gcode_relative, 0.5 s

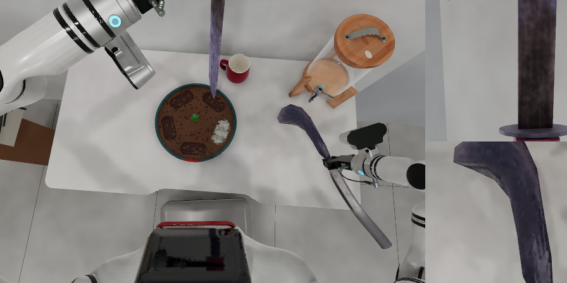R 266 -400 119, 19 6 -98, 30 -95 0, 24. L 487 -18 622, 58 -81 10, 81 58 2, 41. Camera 174 -15 859, 20 0 -98, 2 -100 1

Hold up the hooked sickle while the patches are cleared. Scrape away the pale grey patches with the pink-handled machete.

T1 G91 G1 X0.0 Y0.0 Z0.0 A0.0 B0.0 C0.0 S0.0
T2 G91 G1 X0.7 Y0.6 Z-25.3 A0.0 B0.3 C0.0 S0.0
